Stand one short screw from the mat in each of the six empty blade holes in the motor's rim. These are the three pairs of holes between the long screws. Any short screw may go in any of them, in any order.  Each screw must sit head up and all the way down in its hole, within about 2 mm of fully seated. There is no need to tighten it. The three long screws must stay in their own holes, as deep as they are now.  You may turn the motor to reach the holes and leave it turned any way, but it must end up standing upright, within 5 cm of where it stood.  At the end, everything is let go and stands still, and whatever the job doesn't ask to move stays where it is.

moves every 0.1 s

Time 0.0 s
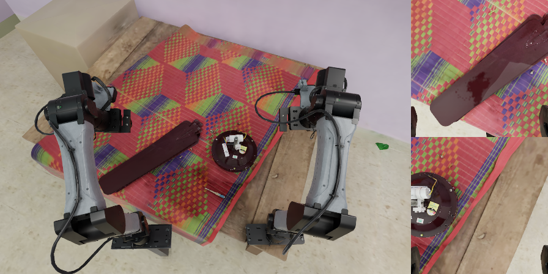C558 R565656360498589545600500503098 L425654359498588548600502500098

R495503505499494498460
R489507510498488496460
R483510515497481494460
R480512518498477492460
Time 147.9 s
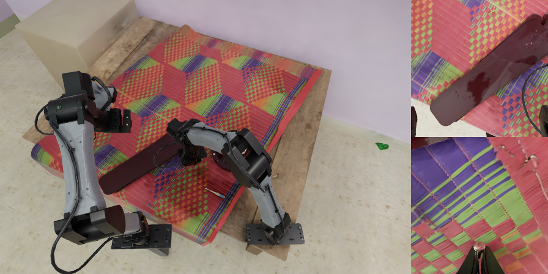C558 R480728358499600500593501538006 L425654359498588548600502500098

R495504490500504500500
R495505492
R496507492
R497509491
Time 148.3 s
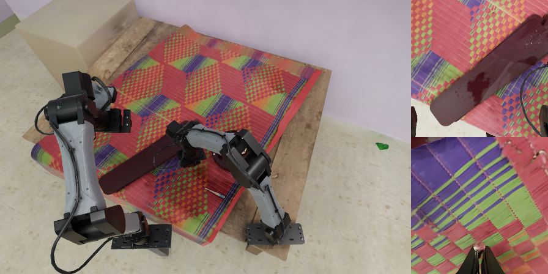C558 R479730357498600501593502535006 L425654359498588548600502500098

R498510491
R497510492500501498500
R498508492
R497505493
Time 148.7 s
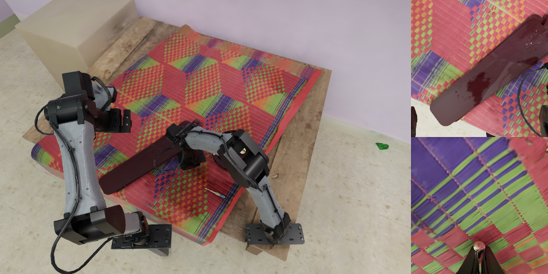C558 R479733356499600500594501535006 L425654359498588548600502500098

R498502494
R498500495
R498500495
R498500495
R498500495
R498500495
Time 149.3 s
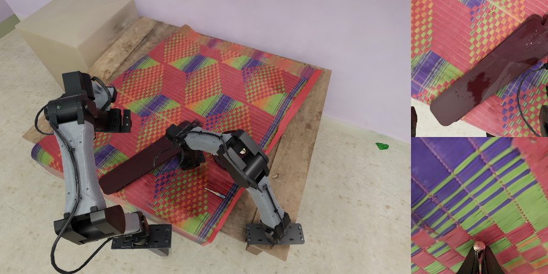C558 R479733356499600500594501535006 L425654359498588548600502500098

R499500495
R500500498
hold
R500498501
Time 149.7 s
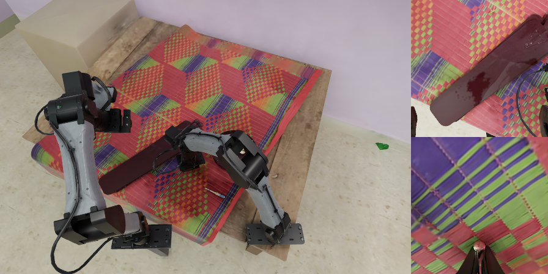C558 R478733354500600499594501535006 L425654359498588548600502500098

R500498501
R500498501
R500498501
R500498501
R500498501
R501498501
R501498501
R501498501
R500497502
R500497502
R500497502
R500497502
R500497502
R500497502
R500497502501500501516
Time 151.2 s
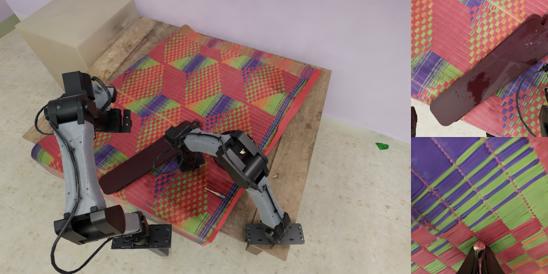C558 R479734354500600499594500535009 L425654359498588548600502500098

R500497501501500500516
R500497501500500500510
R500497501
R499497500
R499497500
R499497501
R499497501
R499497501
R499497501
R499497501
R499497501
R498497501
R498497502
R498497502
R498497502
R498498502
R498497502
R498497502
R498497502
R498497502
R498498502
R498498502
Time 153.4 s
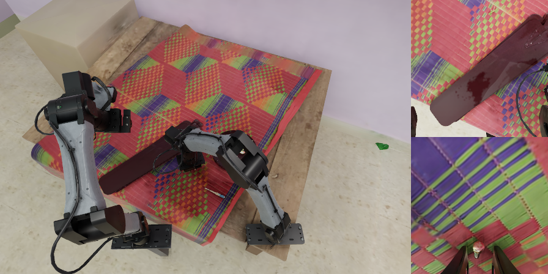C558 R479733355500600500594500535021 L425654359498588548600502500098

R498498501
R498498501
R498498501
R499498501
R499499501
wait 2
R497482502503501504500
R495466504506501508500
R496453504502502506500
R498448501497504502500
R494460504493505500500
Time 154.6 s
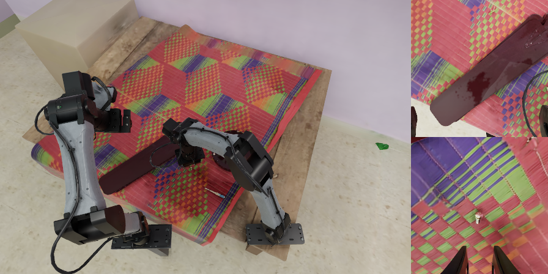C558 R478719355499600500594501534021 L425654359498588548600502500098

R490472508492506500500
R493503508490506498500
R498527506489507497500
R503536502489506496500
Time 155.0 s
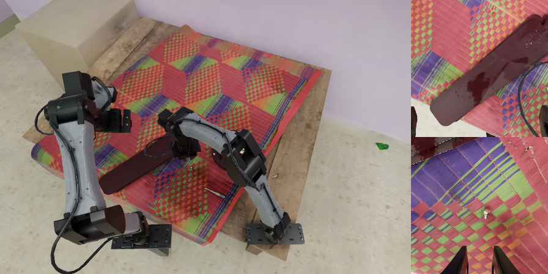C558 R476716357501600493595501530021 L425654359498588548600502500098

R504531501490506497500
R502520502493505499500
R501517501494504500500
R501516501495504500500
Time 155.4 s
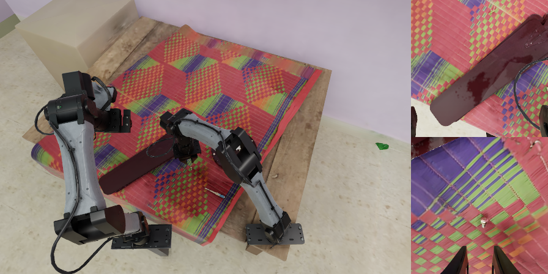C558 R476722357503599488596501527021 L425654359498588548600502500098

R502518500495504500500
R503518500495504499500
R503519500495504499500
R503521500495503499500
